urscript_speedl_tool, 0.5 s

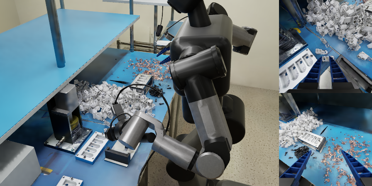R 122 621 1353, -80 59 -10, -11 2 99, 102. L -107 729 830, -34 64 69, 90 0 44, 24. Camera 755, 0 54 84, 100 0 0

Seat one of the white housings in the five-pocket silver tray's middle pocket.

speedl(in_tool([0.000, 0.000, 0.000, 0.00, 0.00, 0.00]), a=5) # right
rq_move(0) # right
speedl(in_tool([0.028, 0.000, -0.019, 0.00, 0.00, 0.00]), a=5) # left
rq_move(213) # left
